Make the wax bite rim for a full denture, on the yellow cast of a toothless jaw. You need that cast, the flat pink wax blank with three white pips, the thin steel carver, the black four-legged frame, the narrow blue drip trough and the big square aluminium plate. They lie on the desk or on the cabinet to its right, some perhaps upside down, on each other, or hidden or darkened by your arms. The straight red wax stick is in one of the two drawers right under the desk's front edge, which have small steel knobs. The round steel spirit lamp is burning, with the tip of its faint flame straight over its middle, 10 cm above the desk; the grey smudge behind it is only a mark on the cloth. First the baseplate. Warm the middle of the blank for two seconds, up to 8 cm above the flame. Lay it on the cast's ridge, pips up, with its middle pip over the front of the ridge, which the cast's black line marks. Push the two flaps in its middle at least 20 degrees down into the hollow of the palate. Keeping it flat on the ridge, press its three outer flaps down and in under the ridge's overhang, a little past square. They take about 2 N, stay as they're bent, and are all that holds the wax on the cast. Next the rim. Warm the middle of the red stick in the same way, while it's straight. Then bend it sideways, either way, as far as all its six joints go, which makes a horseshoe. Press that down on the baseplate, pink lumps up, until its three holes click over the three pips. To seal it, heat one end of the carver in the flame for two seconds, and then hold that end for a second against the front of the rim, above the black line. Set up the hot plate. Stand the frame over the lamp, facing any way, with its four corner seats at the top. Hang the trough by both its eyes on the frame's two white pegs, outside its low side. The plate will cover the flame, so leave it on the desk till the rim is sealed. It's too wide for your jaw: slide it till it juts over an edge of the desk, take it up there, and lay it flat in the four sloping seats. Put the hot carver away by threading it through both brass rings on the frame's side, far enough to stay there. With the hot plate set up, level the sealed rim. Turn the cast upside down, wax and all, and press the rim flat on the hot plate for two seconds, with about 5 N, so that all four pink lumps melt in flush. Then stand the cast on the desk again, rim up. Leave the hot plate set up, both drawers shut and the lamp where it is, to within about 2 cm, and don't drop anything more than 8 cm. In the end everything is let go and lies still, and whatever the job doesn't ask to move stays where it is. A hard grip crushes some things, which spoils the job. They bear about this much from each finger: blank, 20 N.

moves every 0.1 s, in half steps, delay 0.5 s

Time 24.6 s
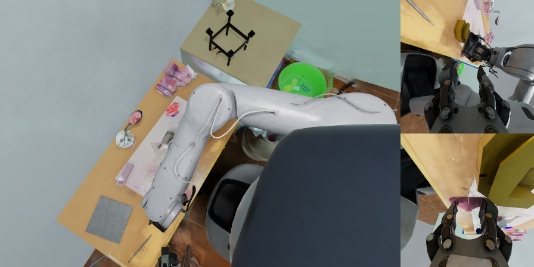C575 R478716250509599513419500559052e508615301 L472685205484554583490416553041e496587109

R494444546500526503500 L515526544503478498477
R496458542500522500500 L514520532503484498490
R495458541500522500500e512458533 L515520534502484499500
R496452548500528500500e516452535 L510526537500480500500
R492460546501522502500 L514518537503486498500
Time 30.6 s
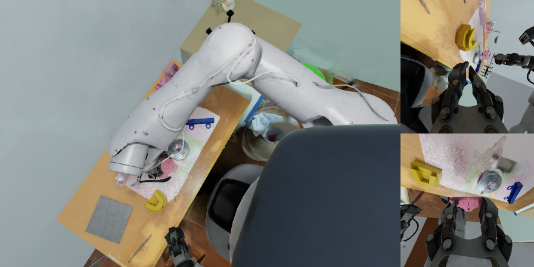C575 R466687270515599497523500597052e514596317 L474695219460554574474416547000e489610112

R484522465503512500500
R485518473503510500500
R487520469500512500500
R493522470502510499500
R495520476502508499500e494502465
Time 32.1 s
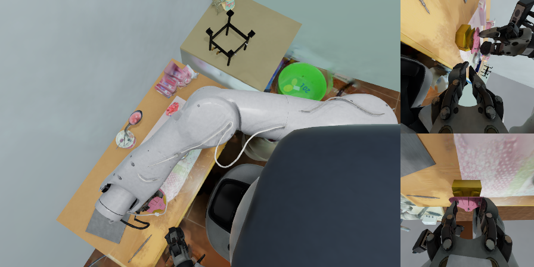C575 R457701242513599490557501582052e505602289 L474695219460554574474416547000e489610112

R504504499
R504504499
hold
hold
hold
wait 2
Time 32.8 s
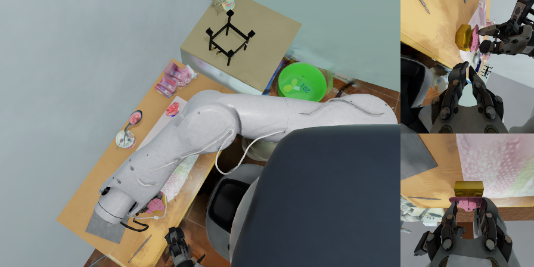C575 R456702241512599490557501582052e505602287 L474695219460554574474416547000e489610112

R500502497502502499490
R502506496
R501508494
R500508497e500496483
Re499494486
R495498504
R495498504503500500514
R495498504503500500514
R496498501500500500511
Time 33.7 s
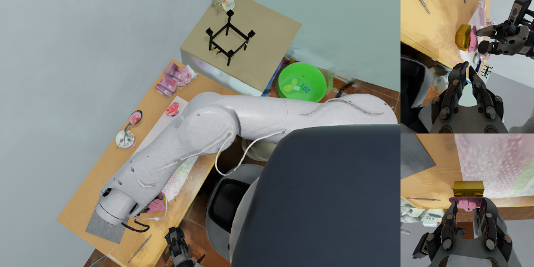C575 R457704240514599490558501582052e505603286 L474695219460554574474416547000e489610112

hold
hold
hold
hold
hold
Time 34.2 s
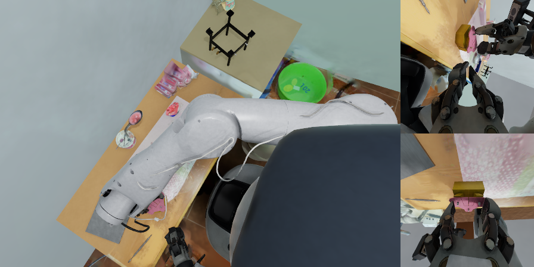C575 R456703241514599491558500582064e504602285 L474695219460554574474416547000e489610112

hold
hold
hold
R500500500500500500495
R500500500500500500495
R500500500500500500494
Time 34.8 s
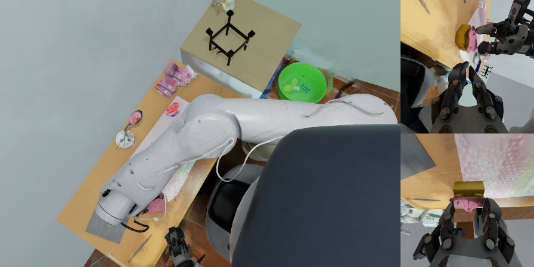C575 R456703241514599491558500582065e504602285 L474695219460554574474416547000e489610112

R500500500500500500494
R500500500500500500494
R500500500500500500494
R500500500500500500494
R500500500500500500494
R500500500500500500494
R500500500500500500495
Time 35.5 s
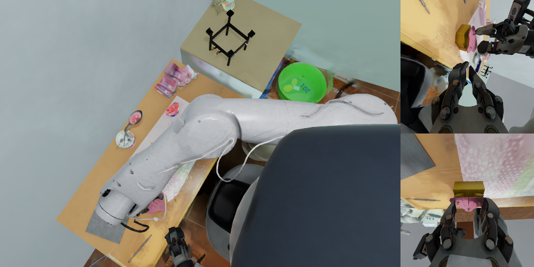C575 R456703241514599491558500582056e504602285 L474695219460554574474416547000e489610112

R500500500500500500495
R498500501500500500507
hold
R497500502
hold
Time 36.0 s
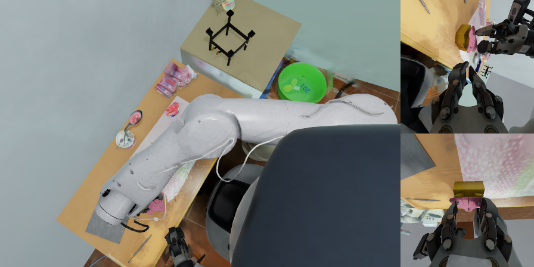C575 R456703241514599491558500582051e504602285 L474695219460554574474416547000e489610112

hold
hold
hold
hold
R500500500500500500514
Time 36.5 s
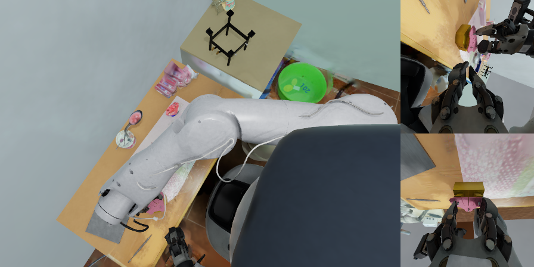C575 R456703241513599491558500582051e504602284 L474695219460554574474416547000e489610112

R500500500500500500514
R500500500500500500510
hold
hold
hold
hold
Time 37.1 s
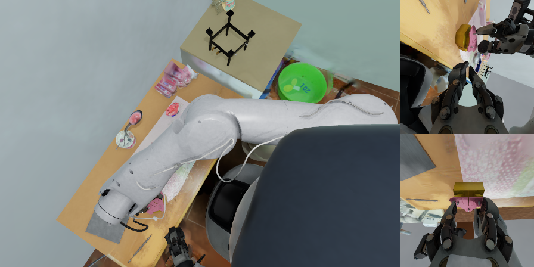C575 R456703241514599491558500582063e504602284 L474695219460554574474416547000e489611112

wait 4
R498492501501500502495 L493504515500496500500
R498484501 L486508525500492500500
R498480501 L484504529501492502500
R498482504 L485504523
R500486503498500501500 L490502520500496500500
R498488501 L489502515
R497488502e501480494 L492502516501496502500
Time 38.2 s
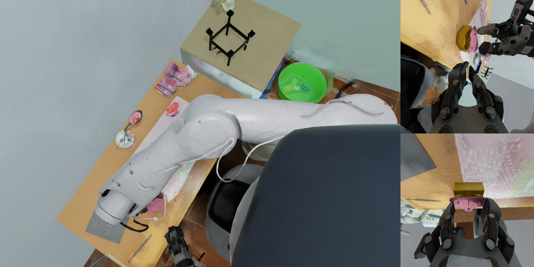C575 R456702241513599491557500582061e505601285 L473697221458554573473416547000e488613113

R498488501e501478492 L489502513
R498494504 L496502508500498500500
R500498500498502514460 L497500502
R503500498492502526460
R510498497491502524460
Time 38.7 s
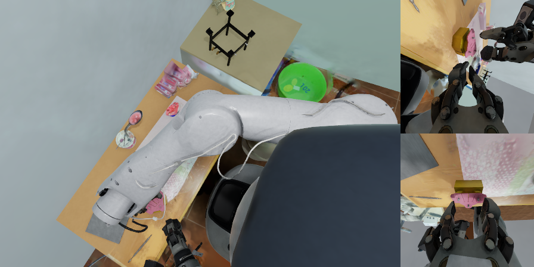C575 R455699241513599490558501582061e505598287 L470698226454554571471416546000e486619115

R508498501491502522471
R507498500494502512483
R505498504e504486502
R500496503e501486492
R500498503
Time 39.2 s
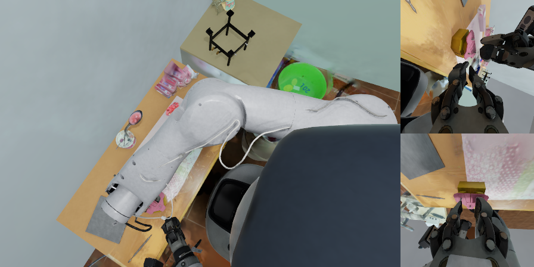C575 R455699241497599487557512581016e506594291 L470698227454554570471416545000e486621116

hold
hold
hold
R500514500 L495504511500490500500
R500526500 L490508520500484500500
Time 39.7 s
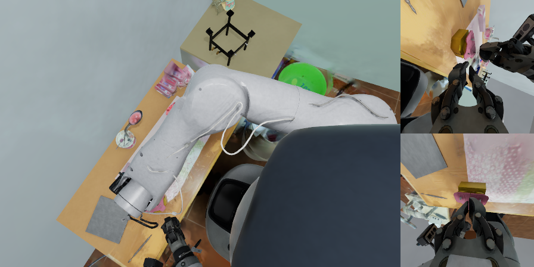C575 R455699241492598484557518580000e507592295 L470698227454554570471416545000e486622117

R501530502502498499500 L494506522502488499500
R501522502 L493508515502488499500
R500514500 L495508514500488500500
R500510500 L498508514500490500500
R498508501 L495506514502490499500
R498506501 L496506508500492497500
R500512500 L499504506
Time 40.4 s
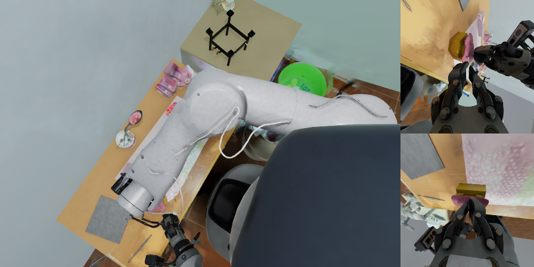C575 R456704241492599485557517581000e506594295 L467699230446553565466415542000e485628120

R500516500
R501512502
R501506502
R501504502e500510507
R501504502e500510507
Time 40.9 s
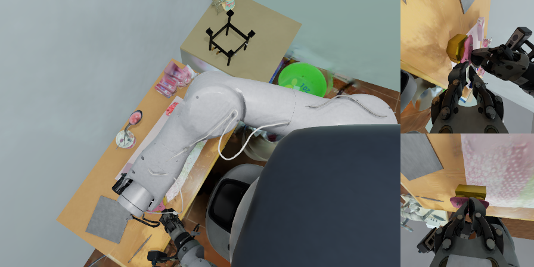C575 R456705241492599485557517581000e506595294 L466700233442554561463416539000e485634123

R502504499
R503504500
R503504500
hold
hold
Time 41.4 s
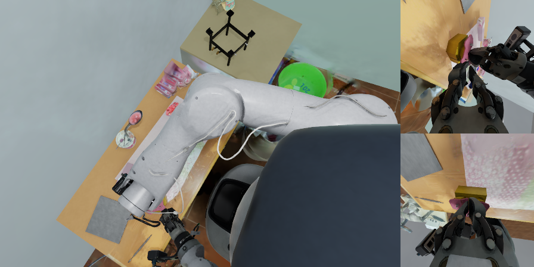C575 R455706241492599485557517581000e506597294 L466700233442554561463416539000e485634123

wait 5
L494516502500502503500
L489530505
L491524504
L498518501
L501518502
L503518500
L503518500
L500516500
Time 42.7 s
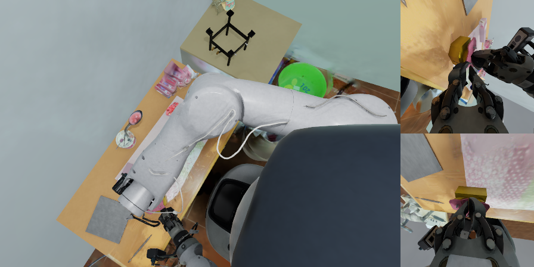C575 R455706241492598485557517581000e506597295 L465704234442554561464416540000e485636124

L497516502
L494510505
L492504506
L490500507
L488498507
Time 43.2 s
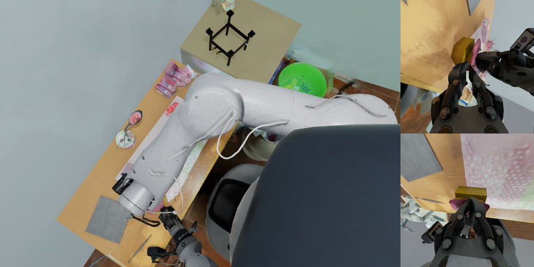C575 R455706241492598485557517581000e506597295 L464708234442553561464415539000e485638126

L491496504
L492496503
L494496502
L494496502
L494496502
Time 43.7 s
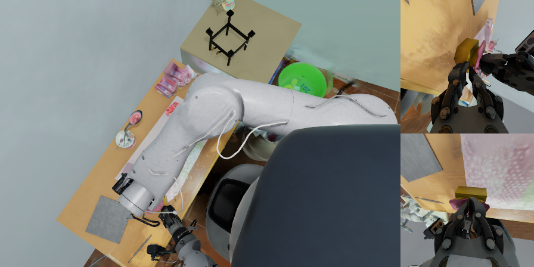C575 R455706241492598485557517580000e506597295 L463710235442554561463416540000e485639127

L494496502
L497496502
L497496502
L497496502
R503502500 L498496501
R504502499
R504502499
R504502499
R504502499
R504502499
R507480502 L516496488
R509458506497500500500 L532494476502502499500
R508458507487504509500 L515482477499516496500
R499468513481506519500 L490472480496530495500
R510484517477508522500 L464464484497534500500
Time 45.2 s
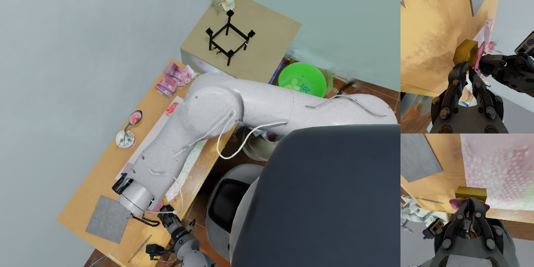C575 R455706241492598485557517580000e506596296 L463710235442554561464416540000e485637126

R509490516472510526500 L463472487496536501500
R513494518471510524500 L466486488496536501500
R516498518471508524500 L468496486498536501500
R516498518471508524500e545542581 L472504486497534500500
R516498518471510521500e546550576 L473508487496534501500
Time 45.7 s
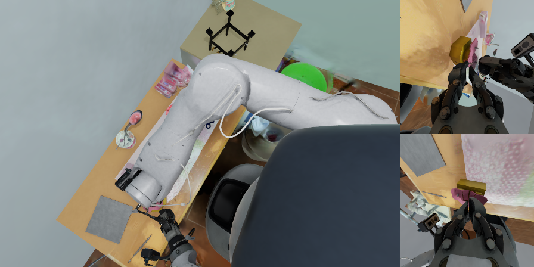C575 R458701243481595473557533576000e510593307 L462702233455553572471415544000e484627120

R515498517469512523500 L477510489497536500500
R515498517471510524500 L477512489497536500500
R512504513484506512500 L485510493497518500500
R508504514487506509500 L486508495499516498500
R502492509481506519500 L496512495499524498500
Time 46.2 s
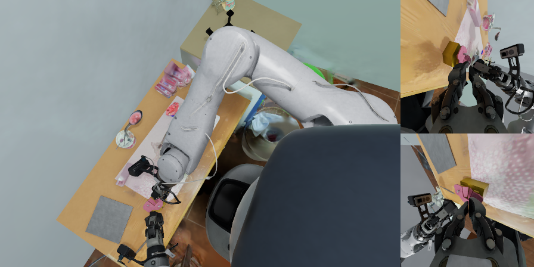C575 R461700245459577452550564559000e519599325 L456698232482553583489415551000e482618118

R508500514483506515500 L485512493497522500500
R505502511492504506500 L489510495499522498500
R498500507e512514509 L486508495499526498500e488524521
R494496502e508508507 L488510494497522500500
R494494502 L492508496499508498500
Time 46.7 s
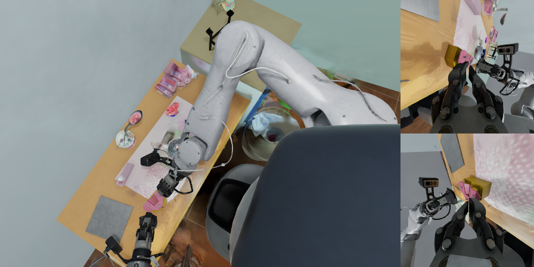C575 R463699247444558441540581542000e526607334 L452699231503553585503415553000e479619120

R494494502 L502510496
R494494502 L503508498
R494494502 L505508496
R496498501 L504506495
L504506495
